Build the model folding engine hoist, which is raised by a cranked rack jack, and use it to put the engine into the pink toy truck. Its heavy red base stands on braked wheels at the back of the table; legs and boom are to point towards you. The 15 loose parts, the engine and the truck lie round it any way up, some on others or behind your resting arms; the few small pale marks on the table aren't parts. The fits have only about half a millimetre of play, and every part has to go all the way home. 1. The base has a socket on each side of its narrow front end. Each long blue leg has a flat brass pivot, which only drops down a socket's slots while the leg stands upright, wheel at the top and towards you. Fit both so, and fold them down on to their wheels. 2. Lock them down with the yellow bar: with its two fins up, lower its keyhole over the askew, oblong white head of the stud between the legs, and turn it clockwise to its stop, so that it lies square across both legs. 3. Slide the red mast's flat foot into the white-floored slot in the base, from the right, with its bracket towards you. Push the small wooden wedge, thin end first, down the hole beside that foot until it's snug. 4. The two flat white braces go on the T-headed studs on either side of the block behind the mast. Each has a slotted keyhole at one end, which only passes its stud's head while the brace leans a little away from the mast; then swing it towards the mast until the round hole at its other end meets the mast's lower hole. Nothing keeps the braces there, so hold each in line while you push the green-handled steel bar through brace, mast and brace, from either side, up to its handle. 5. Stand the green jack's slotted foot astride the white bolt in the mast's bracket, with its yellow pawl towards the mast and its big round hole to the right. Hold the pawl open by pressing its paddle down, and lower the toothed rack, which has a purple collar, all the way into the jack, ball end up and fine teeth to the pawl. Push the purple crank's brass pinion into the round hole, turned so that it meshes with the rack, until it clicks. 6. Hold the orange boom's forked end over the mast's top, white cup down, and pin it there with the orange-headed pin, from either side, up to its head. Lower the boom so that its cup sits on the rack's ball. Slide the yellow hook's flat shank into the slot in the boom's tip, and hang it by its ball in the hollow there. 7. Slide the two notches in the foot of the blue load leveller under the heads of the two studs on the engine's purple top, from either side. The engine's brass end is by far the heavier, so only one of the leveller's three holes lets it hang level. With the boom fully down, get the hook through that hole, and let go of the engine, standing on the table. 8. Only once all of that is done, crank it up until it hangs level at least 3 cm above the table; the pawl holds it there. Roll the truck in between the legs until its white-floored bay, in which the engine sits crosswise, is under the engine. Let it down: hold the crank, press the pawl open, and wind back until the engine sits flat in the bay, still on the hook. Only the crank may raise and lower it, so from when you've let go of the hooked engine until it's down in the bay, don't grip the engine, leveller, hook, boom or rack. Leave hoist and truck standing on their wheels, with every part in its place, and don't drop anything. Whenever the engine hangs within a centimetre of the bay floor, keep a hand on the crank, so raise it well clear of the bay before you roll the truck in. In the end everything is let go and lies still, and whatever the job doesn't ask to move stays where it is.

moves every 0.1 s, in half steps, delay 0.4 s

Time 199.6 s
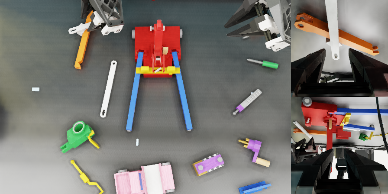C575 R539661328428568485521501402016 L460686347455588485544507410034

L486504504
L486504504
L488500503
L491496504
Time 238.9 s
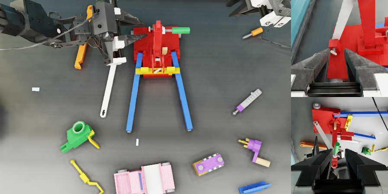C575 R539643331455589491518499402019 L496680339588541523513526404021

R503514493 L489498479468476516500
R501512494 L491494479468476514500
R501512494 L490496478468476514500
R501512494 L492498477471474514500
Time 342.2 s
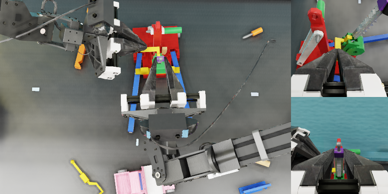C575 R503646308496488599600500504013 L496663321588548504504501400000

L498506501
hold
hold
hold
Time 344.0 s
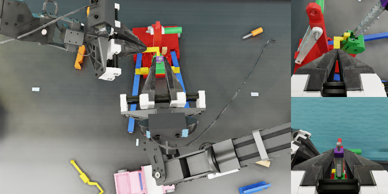C575 R503646308495489599600500505013 L496665321587549503504500400000

R502510503
R502510503
R502510503
R502512503
R502510503
R502510503
R500508500
R500510500
R500510500
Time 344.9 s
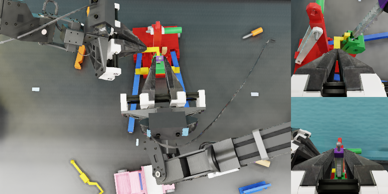C575 R503647309495489599600500505013 L496665321587549504504500400000

R498508501
R500508500
R500510500
R498510501
R498504501
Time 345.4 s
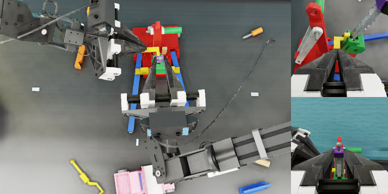C575 R503647309495489599600500505013 L496665321587549503504500400000

R497504499
hold
hold
hold
hold
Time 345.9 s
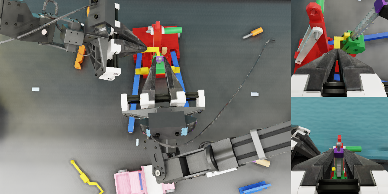C575 R503649309495489599600499505013 L496665321587549503504500400000

R501510504
R501520509
R499526510
R500528512
R500530512
R499528510
R501526509
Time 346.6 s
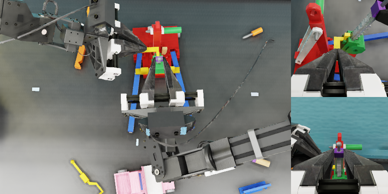C575 R503651310495489599600499505013 L496665321587549503504500400000

R503524508
R503522508
R502520506
R500518507
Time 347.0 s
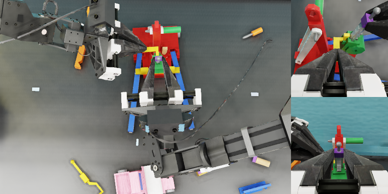C575 R502655312495488599600499505013 L496665321587549504504500400000

R501520509
R503516508
R503510505
R501506502
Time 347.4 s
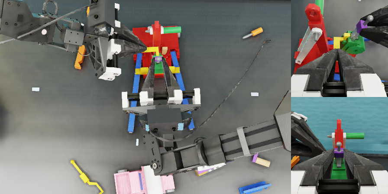C575 R502658313495488599600499505013 L496665321587549504504500400000

R500504500
R500504500
hold
hold
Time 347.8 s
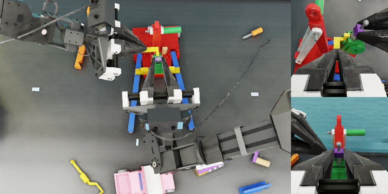C575 R502660314495488599600499505013 L496665321587549504504500400000

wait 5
R500500500503500501514
R502500499503498501509
R503502501500500500506
hold
hold
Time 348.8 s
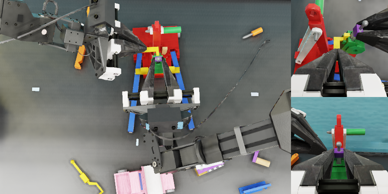C575 R502660314495488599600499505014 L496665321587549504504500400000

R500494500
hold
hold
hold
hold
R498496501
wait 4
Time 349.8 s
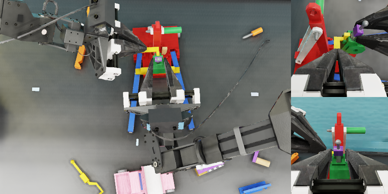C575 R503661314495488599600499505022 L496665321587549504504500400000

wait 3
R499500477500500500516 L496484498
R501502454500498500516 L492472498
R506502439493502493510 L475462490497500499500
R510504431485504484500 L457462485498502497500
R515500447477506479500 L445486467493506493500
R518498465471506478500 L447504451487510487500
R512496478477504484500 L462512456485508488500
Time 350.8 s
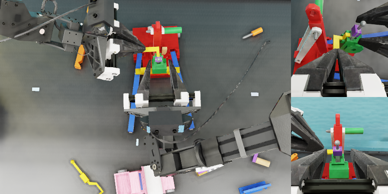C575 R503660311497489599600499503037 L495663320587550503504499400000

R513500480475502483500 L457510459487504480500
R514498474471502478500 L447510458489498472500
R511498476477500484500 L457506471489496476500
R510498472475496483500 L453502490494486476500
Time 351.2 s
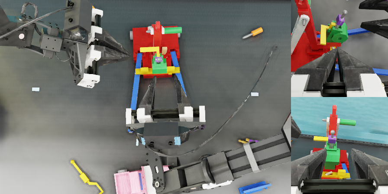C575 R506660304500502600599486500037 L487662314589546496499494400000

R511500469468496480500 L440506503500478474500
R513498465461492477500 L432506516508472476500
R513498461461490477500 L430512524511468481500
R513498458461488477500 L440512525512472490500
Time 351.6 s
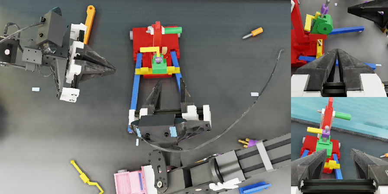C575 R509660302504517599597475500037 L479663308594533494497489401000

R513500458461486477500 L449510521510476493500
R513500458461484480500 L469510511506486498500
R514502460461484480500 L484508501
R519506464461484480500 L494512494
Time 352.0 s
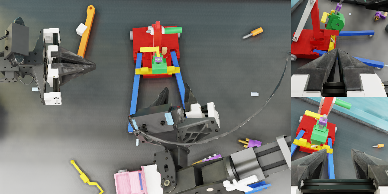C575 R512659298505537593592461511037 L469663311598518511512495401000

R521508467462482479500 L496512493
R525510472462482479500 L497510492
R527514475462482479500 L497510492
R530520480462482479500 L498508494
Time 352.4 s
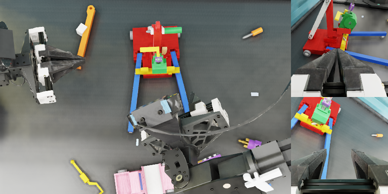C575 R514658292504558582584454529037 L464663314597515520521499402000

R531522482462482479500 L498506494
R536526486462482479500
R538526485462482479500
R542530487462482479500
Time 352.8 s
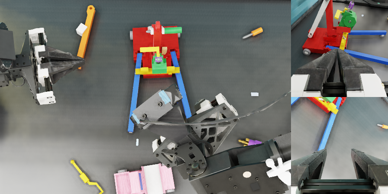C575 R518658287503575566573453549037 L464664313597515520521499402000

R543532489461482480500
R548536493460484483500
R551538493459486484500
R553540494457488485500
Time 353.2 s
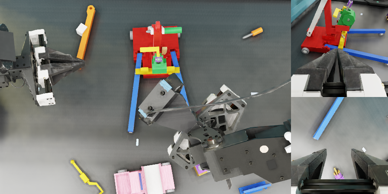C575 R524660284506587548560458568037 L464664313597516520520499402000

R556544494455490486500
R562548496454492487500
R564550496453496490500
R567550492452498493500
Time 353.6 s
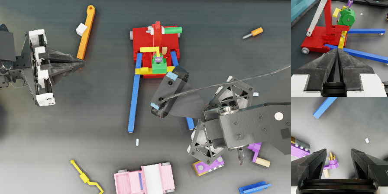C575 R532663284510596527548471583037 L464664313597516520520499402000

R563548490453500497500
R558546483453504505500
R552542481455506508500
R535532484469506504500
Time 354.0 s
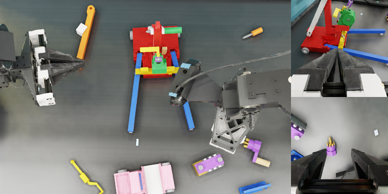C575 R542669284515599501540493591037 L464664313597516520520499402000

R530530480473508506500
R527530480474506508500
R526528481475508509500
R518524488483506504500
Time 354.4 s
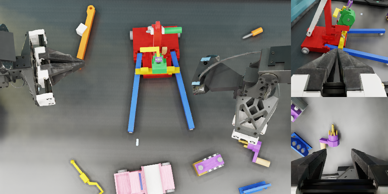C575 R551675283511596476539518590037 L464664313597516520520499402000

R515524486487506502500
R509526485490504499500
R511528483490504499500
R510528486490504499500
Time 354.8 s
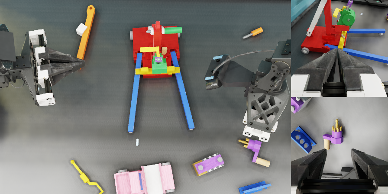C575 R555678281504593464539532586037 L464664313597516520520499402000

R512530485491504497500
R511526488492504495500
R510522489494504494500
R509518492494502494500
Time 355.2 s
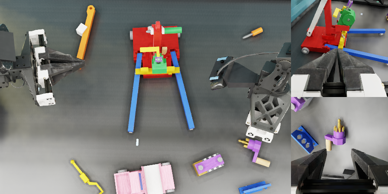C575 R556679280500592460538537584037 L464664313597516520520499402000

R507516493494502494500
R509516492496502493500
R509516492496502493500
R506512494497502495500
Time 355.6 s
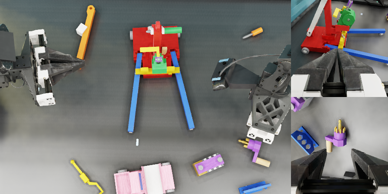C575 R556681279498591458539539583037 L464664313597516520520499402000

R503508498
R502504496
hold
hold
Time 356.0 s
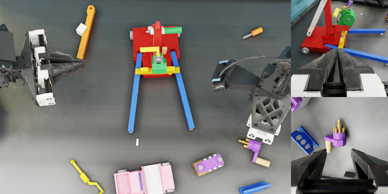C575 R557682278499590457540540582037 L464664313597516520520499402000

hold
hold
R502512492502496499500
R503524486502494496500
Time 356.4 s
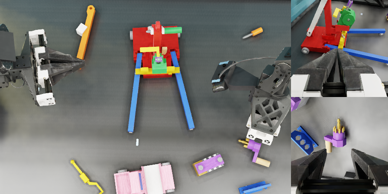C575 R557683278500590456541540582037 L464664313597516520520499402000

R502530482501494497500
R502528482
R502518489
R501514490
R501514490
R503512491
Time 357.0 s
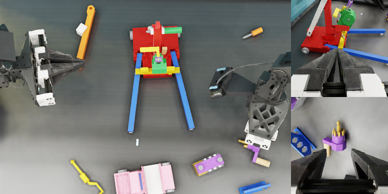C575 R558687276502590456540539583037 L464664313597516520520499402000

R503512491
R502514492
R500510493
R503508493
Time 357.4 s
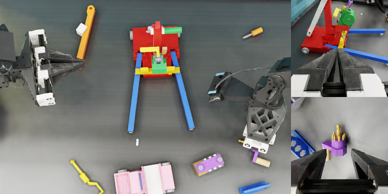C575 R557690275502590456540539583037 L464664313597516520520499402000

R503508493
R502508492
R501506494
R502504496
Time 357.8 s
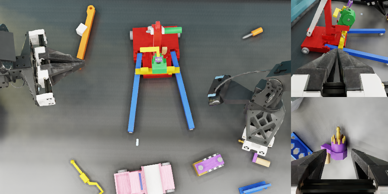C575 R557692274502590456540539583037 L464664313597516520520499402000

hold
R502502496
R502500496
R502500496
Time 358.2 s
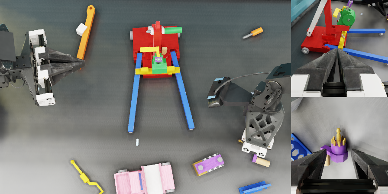C575 R557693273502590456540540583037 L464664313597516520520499402000

hold
hold
hold
hold
R502500499502500499462
